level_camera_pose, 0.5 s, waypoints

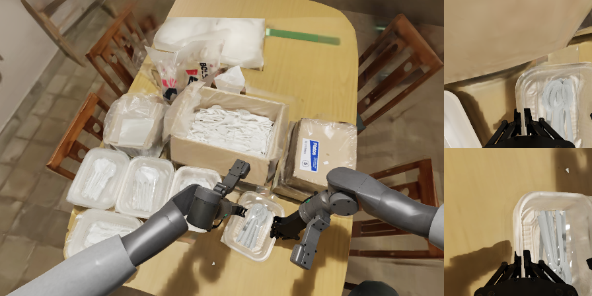R 154 759 56, -49 82 -29, -83 -34 43, 4. L 52 760 140, 37 91 17, 85 -26 -45, 6. Camera 803, 0 91 41, 100 0 0
R538690264451582471417466543004 L513690285537591517585474455006

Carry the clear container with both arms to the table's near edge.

R539685262451582471417466543000 L514685283537591518585474455000
